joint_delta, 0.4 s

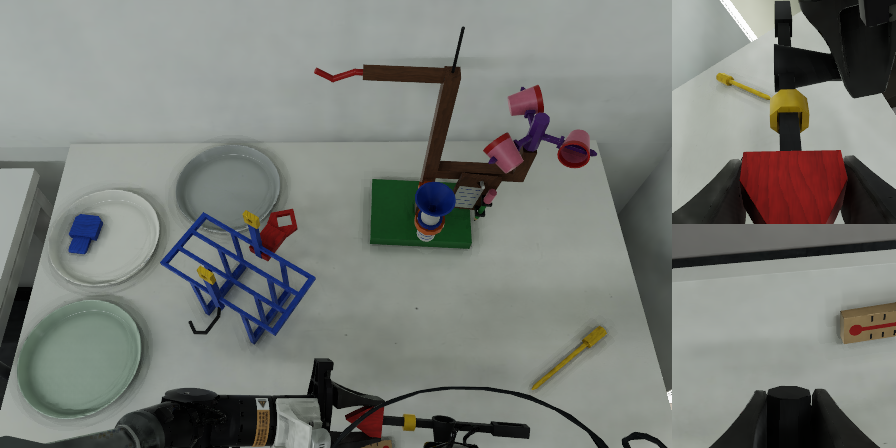R joints 74 66 -38 -15 58 -95, 105 -125 114, 27 7 -96, 6 99 9, 16. L joints -44 88 -26 57 -51 1, 150 -37 142, 8 -94 -33, -86 10 -50, 37. Camera -12 5 912, 50 0 -87, 0 -100 0

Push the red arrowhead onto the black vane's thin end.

R497494505500490498485 L471524482464500519489
